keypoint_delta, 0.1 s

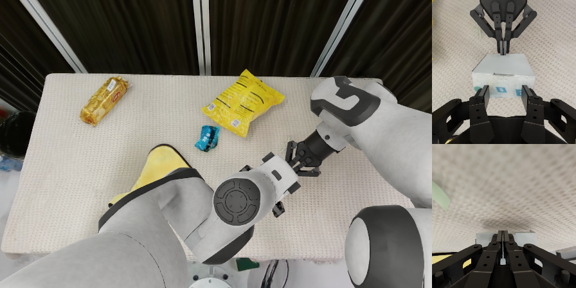R 212 809 230, -57 72 -39, 58 2 -81, 1. L 131 719 161, 30 92 26, 60 3 -80, 45. Camera 849, 0 93 37, 100 0 0

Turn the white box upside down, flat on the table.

R506500503504498487500498495 L518513518510496495504499502
